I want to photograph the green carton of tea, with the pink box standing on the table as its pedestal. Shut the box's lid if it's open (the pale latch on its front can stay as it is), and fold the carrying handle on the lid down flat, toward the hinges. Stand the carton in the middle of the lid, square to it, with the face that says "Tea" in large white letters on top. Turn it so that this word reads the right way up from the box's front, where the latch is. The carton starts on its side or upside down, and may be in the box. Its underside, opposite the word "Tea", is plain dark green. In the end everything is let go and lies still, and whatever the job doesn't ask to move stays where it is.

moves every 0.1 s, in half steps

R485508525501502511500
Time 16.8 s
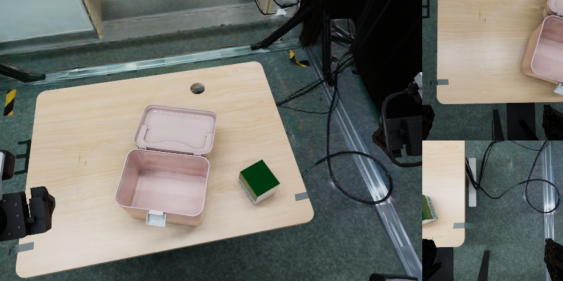C562 R591628321492589545599501516094 L418626285493588548599499516094

R470514550503504519500
R454520575505506528500
R460516564505506526500
R451514565508504529500
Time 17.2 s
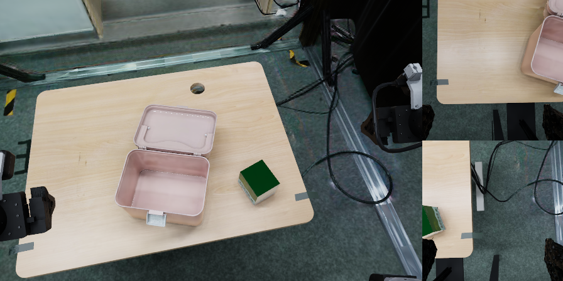C562 R588632329486588545599509512094 L418626285493588548599499516094

R446512568509506534500
R437514578508506538500
R430522582505504541500
R425522583505504543500
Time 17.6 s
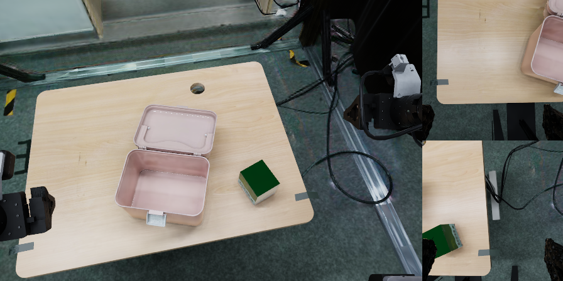C562 R582635337477586546597521509094 L418626285493588548599499516094

R425518575505504543500
R423516574504504545500
R420518571504504547500
R424518566502502544500
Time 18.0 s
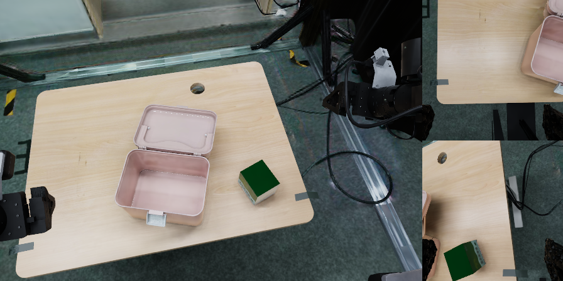C562 R572641348462580547591540505094 L418626285493588548599499516094

R418520562500500546500
R415520561498500545500
R421518555498498543500
R418522550496496545500
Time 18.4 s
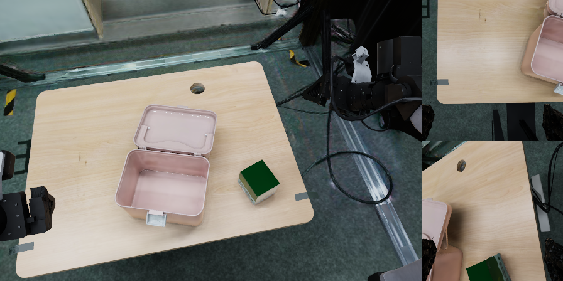C562 R562646356449573546583556502094 L418626285493588548599499516094

R414524547494496546500
R423518539495496540500
R416524535492494543500
R412524532490492545500
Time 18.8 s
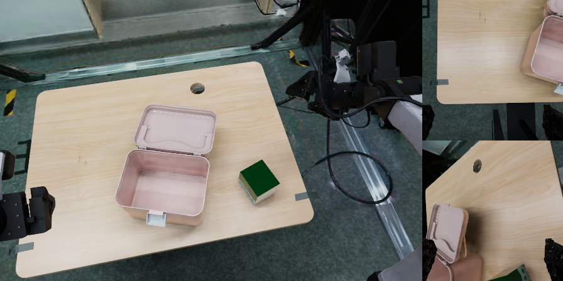C562 R553651362437566542572570498094 L418626285493588548599499516094

R424520527491492539500
R419526521487490540500
R415528514486488544500
R426522511489490539500
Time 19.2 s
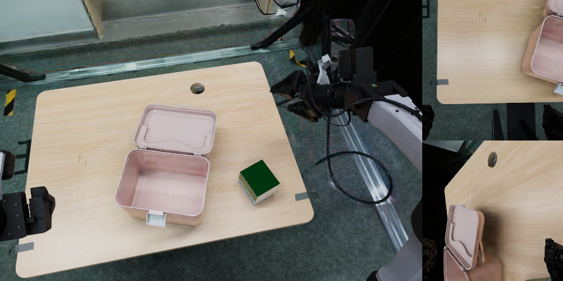C562 R543657365426557537559580494094 L418626285493588548599499516094

R422530503483486539500
R419530500482486541500
R432520500486486536500
R432526490482484534500
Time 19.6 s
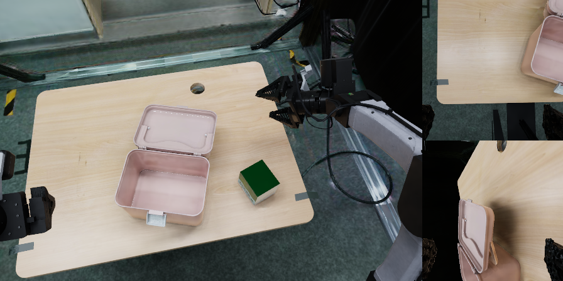C562 R534664366417548529547587487094 L418626285493588548599499516094

R437522487483484533500
R440522485485484531500
R452518485487486523500
R459514484490486522500
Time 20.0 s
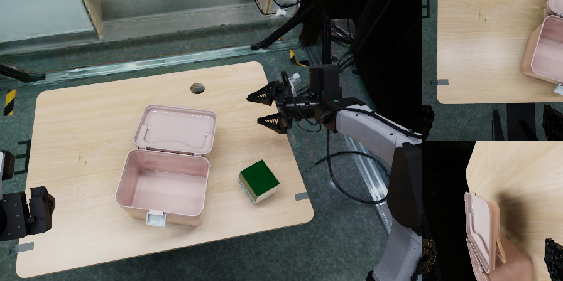C562 R528668365412542523538591482094 L418626285493588548599499516094

R463508484490486520500
R466512482491486518500
R466518480489486516500
R470518481490486514500
